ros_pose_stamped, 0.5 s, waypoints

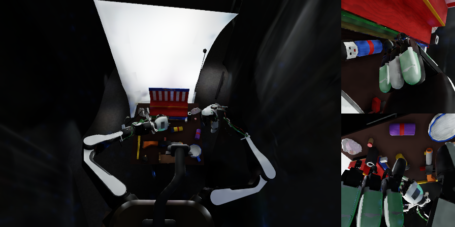R 403 -259 180, -53 45 -72, -83 -42 36, 53, tips 45 109 70, 47 33 76, 21 76 6, 35 74 -11, 48 72 -25. L 521 57 36, 34 7 -94, 21 -98 0, 85, tips 28 -124 75, 28 -14 79, 20 -73 13, 36 -71 1, 49 -73 -16. Camera -101 -20 1123, 54 0 -84, 0 -100 1
right_pose: {position: {x: 0.4033, y: -0.2585, z: 0.1798}, orientation: {x: -0.756, y: 0.536, z: 0.374, w: 0.030}}
right_gripper: {position: 0.0527}
right_thumb: {thumb_x: 0.0446, thumb_y: 0.1091, thumb_z: 0.0701}
right_index: {index_x: 0.0470, index_y: 0.0330, index_z: 0.0760}
right_middle: {middle_x: 0.0215, middle_y: 0.0760, middle_z: 0.0056}
right_ring: {ring_x: 0.0346, ring_y: 0.0735, ring_z: -0.0105}
right_little: {little_x: 0.0481, little_y: 0.0725, little_z: -0.0250}
left_pose: {position: {x: 0.5213, y: 0.0575, z: 0.0364}, orientation: {x: -0.979, y: -0.104, z: -0.174, w: 0.020}}
left_gripper: {position: 0.0847}
left_thumb: {thumb_x: 0.0279, thumb_y: -0.1242, thumb_z: 0.0748}
left_index: {index_x: 0.0285, index_y: -0.0143, index_z: 0.0789}
left_middle: {middle_x: 0.0199, middle_y: -0.0730, middle_z: 0.0134}
left_ring: {ring_x: 0.0358, ring_y: -0.0715, ring_z: 0.0013}
left_little: {little_x: 0.0489, little_y: -0.0729, little_z: -0.0158}

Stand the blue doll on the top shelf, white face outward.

right_pose: {position: {x: 0.4031, y: -0.2585, z: 0.1798}, orientation: {x: -0.756, y: 0.536, z: 0.374, w: 0.030}}
right_gripper: {position: 0.0503}
right_thumb: {thumb_x: 0.0445, thumb_y: 0.1100, thumb_z: 0.0702}
left_pose: {position: {x: 0.5245, y: 0.0556, z: 0.0206}, orientation: {x: -0.980, y: -0.100, z: -0.169, w: 0.016}}
left_gripper: {position: 0.0859}
left_thumb: {thumb_x: 0.0281, thumb_y: -0.1234, thumb_z: 0.0749}
left_index: {index_x: 0.0286, index_y: -0.0151, index_z: 0.0789}
